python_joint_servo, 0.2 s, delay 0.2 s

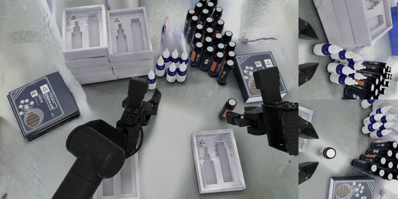R joints -10 -51 9 -121 -110 66 -63, 428 -253 136, 49 9 -86, 17 -99 -1, 49. L joints -19 15 -35 -103 35 48 26, 552 5 78, 78 -28 -56, -34 -94 1, 49. Camera 159 33 842, 43 -3 -90, -8 -100 0
right.servo_j([-0.182, -0.885, 0.155, -2.115, -1.917, 1.155, -1.099])
right.gripper.move(0.049)
left.servo_j([-0.324, 0.255, -0.616, -1.790, 0.616, 0.832, 0.454])
left.gripper.move(0.049)

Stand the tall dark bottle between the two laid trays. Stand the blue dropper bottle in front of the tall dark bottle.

right.servo_j([-0.201, -0.871, 0.174, -2.087, -1.877, 1.166, -1.070])
right.gripper.move(0.050)
left.servo_j([-0.340, 0.248, -0.624, -1.748, 0.609, 0.811, 0.440])
left.gripper.move(0.050)
